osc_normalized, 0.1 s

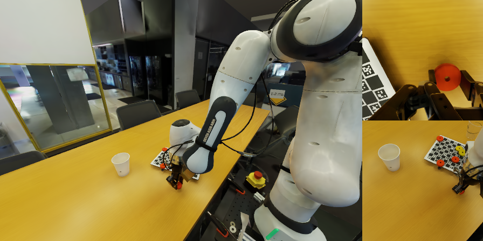R 389 135 36, 1 0 -100, 0 100 0, 37. Camera 101 452 591, 60 -68 -43, -74 -68 3

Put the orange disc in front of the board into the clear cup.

[0.042, -0.066, 0.048, -0.002, 0.001, -0.014, 0.99]
